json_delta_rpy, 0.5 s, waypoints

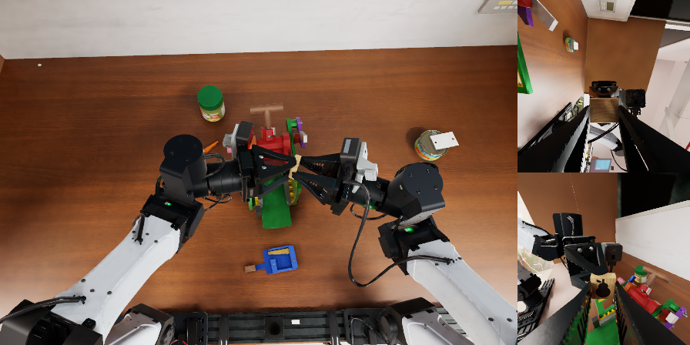R 276 -46 257, 36 93 1, 92 -36 -14, 29. L 279 -24 257, 16 -98 -7, 13 -5 99, 35. Camera 67 31 785, 36 0 -93, -2 -100 -1

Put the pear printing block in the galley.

{"right": {"position": {"x": -0.8, "y": 0.1, "z": -0.5}, "rotation": {"roll": -0.2, "pitch": -0.1, "yaw": -0.5}, "grip": 0.00}, "left": {"position": {"x": -1.0, "y": 1.9, "z": 1.1}, "rotation": {"roll": 0.0, "pitch": -0.1, "yaw": -0.2}, "grip": 0.58}}
